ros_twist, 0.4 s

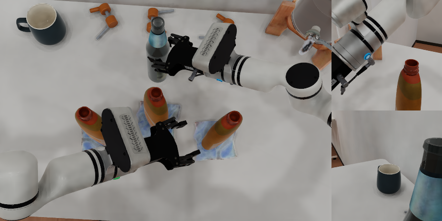R 487 -13 169, 44 75 -50, 87 -50 2, 39. L 278 -63 201, 32 -77 -55, -93 -38 0, 58. Camera 150 -2 853, 28 -3 -96, -1 -100 3

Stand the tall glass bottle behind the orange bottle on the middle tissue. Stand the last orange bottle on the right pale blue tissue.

right_twist: {linear: {x: 0.001, y: 0.005, z: -0.053}, angular: {x: 0.00, y: 0.01, z: 0.00}}
right_gripper: {position: 0.000}
left_twist: {linear: {x: -0.001, y: -0.002, z: -0.001}, angular: {x: 0.00, y: 0.00, z: 0.00}}
left_gripper: {position: 0.059}
